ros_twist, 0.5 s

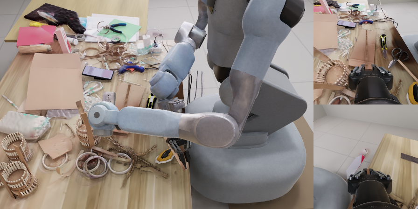R 213 305 78, -22 64 -74, 94 33 1, 11. L 450 76 72, -10 -61 -78, -99 16 0, 27. Camera 371 918 973, -6 -72 -69, -100 9 0

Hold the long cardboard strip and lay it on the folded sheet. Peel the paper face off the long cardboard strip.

right_twist: {linear: {x: -0.012, y: 0.057, z: -0.033}, angular: {x: 0.01, y: 0.02, z: -0.01}}
right_gripper: {position: 0.000}
left_twist: {linear: {x: -0.040, y: 0.102, z: 0.081}, angular: {x: 0.00, y: 0.00, z: 0.00}}
left_gripper: {position: 0.028}
